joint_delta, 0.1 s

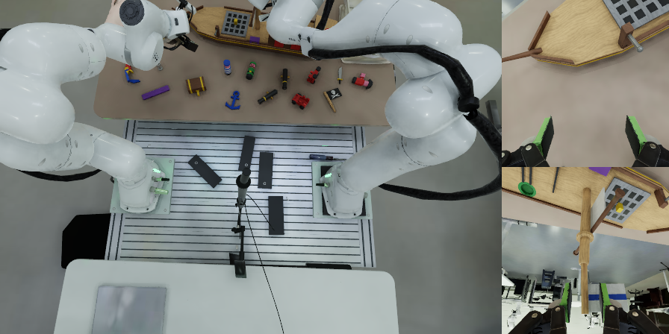R joints 37 -6 0 -120 -33 148 -134, 551 -45 289, 63 12 -77, -24 97 -4, 36. L joints -19 -17 -2 -157 -1 170 16, 474 228 110, 48 -19 -86, -56 -81 -14, 87. Camera -240 -26 1003, 25 0 -97, 3 -100 1

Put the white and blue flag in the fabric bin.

R500503501502495498505500
